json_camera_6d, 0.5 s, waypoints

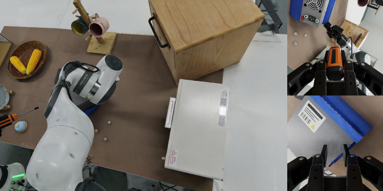R -274 -2 920, -50 33 80, 85 37 37, 31. L -514 94 694, 73 -39 56, -5 -85 -53, 27. Camera 924, -18 -35 -92
{"right": {"position": [-0.274, -0.002, 0.920], "rotation": [0.174, -0.866, 0.468, 0.849, 0.373, 0.374], "gripper": 0.031}, "left": {"position": [-0.514, 0.094, 0.694], "rotation": [-0.685, -0.357, 0.636, -0.051, -0.847, -0.530], "gripper": 0.027}}

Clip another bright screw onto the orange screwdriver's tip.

{"right": {"position": [-0.247, 0.023, 0.889], "rotation": [-0.203, -0.949, 0.241, 0.829, -0.036, 0.558], "gripper": 0.031}, "left": {"position": [-0.520, 0.081, 0.707], "rotation": [-0.286, 0.581, 0.762, -0.645, -0.705, 0.295], "gripper": 0.000}}
